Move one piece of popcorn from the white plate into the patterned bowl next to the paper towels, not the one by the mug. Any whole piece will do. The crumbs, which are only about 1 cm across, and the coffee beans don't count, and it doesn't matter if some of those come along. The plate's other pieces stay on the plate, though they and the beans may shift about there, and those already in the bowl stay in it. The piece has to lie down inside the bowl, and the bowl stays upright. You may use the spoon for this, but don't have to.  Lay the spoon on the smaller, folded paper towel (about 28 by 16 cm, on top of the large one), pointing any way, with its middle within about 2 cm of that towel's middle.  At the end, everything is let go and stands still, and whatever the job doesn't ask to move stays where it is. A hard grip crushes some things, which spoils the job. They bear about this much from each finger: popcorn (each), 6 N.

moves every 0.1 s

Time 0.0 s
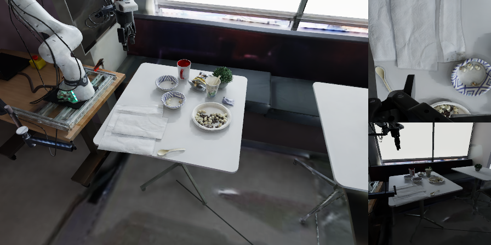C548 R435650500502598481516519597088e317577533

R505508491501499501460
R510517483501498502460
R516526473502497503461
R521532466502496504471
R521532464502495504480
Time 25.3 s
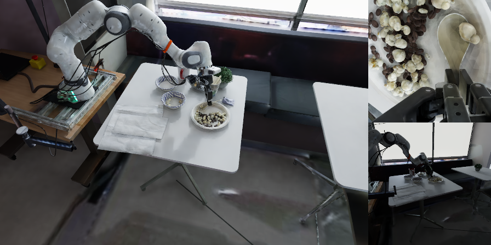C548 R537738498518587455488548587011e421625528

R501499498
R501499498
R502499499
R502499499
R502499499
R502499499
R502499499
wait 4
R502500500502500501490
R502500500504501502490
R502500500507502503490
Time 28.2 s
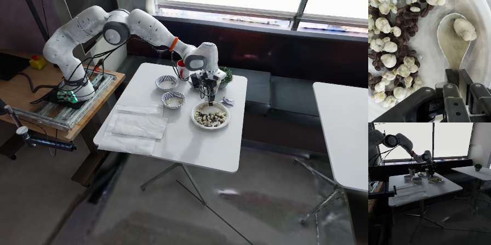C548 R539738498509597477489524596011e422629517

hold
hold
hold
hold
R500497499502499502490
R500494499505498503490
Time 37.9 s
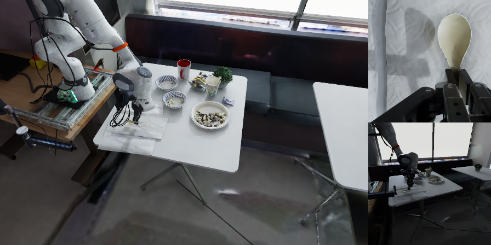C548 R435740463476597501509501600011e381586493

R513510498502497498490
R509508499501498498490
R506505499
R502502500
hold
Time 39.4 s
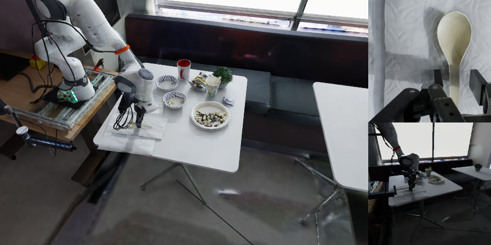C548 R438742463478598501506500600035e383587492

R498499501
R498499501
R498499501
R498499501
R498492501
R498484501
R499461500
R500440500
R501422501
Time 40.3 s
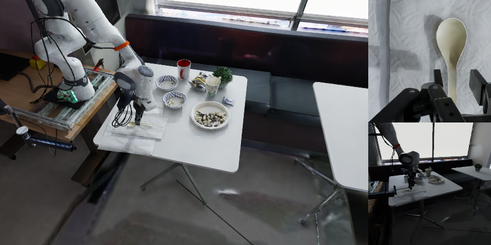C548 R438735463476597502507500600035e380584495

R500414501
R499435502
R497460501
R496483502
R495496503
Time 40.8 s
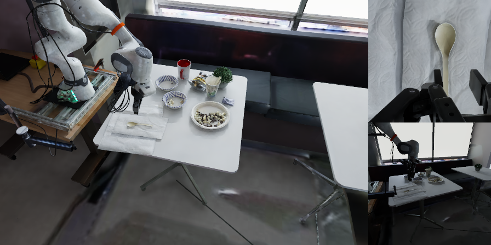C548 R439716462477597500507501600035e370577504

R496500503
R497499502
R499498500
R499498499
R500497499
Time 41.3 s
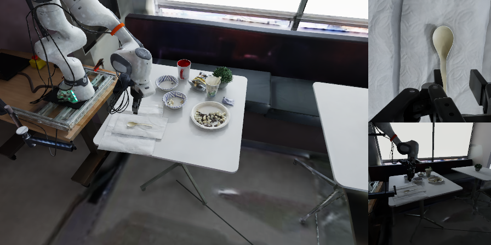C548 R438716463477597502507500600035e370577504

R500498499
R500498500
R500498500
hold
hold
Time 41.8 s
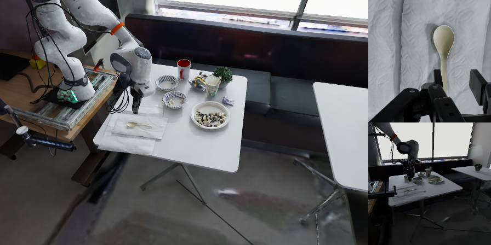C548 R438716463477597501507500600035e370577504

hold
hold
hold
hold
hold
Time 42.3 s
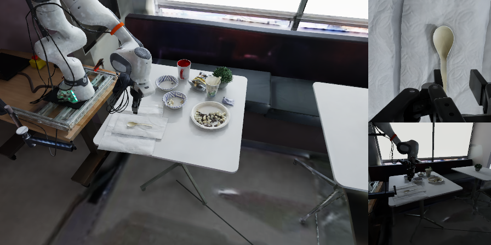C548 R438716463477597501507500600035e369577504

hold
hold
hold
hold
hold
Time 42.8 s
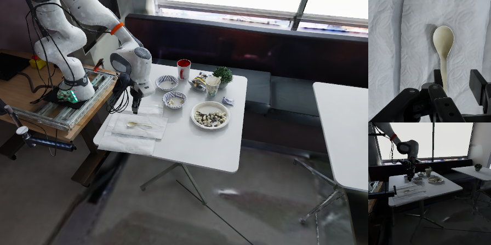C548 R438716463477597501507500600035e369577504

hold
hold
hold
hold
hold
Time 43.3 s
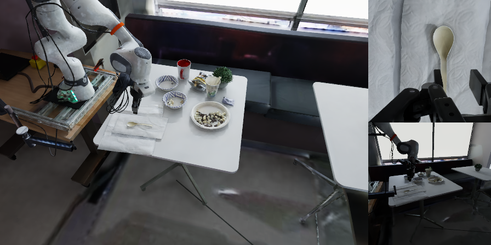C548 R438716463477597501507500600035e369577504

done
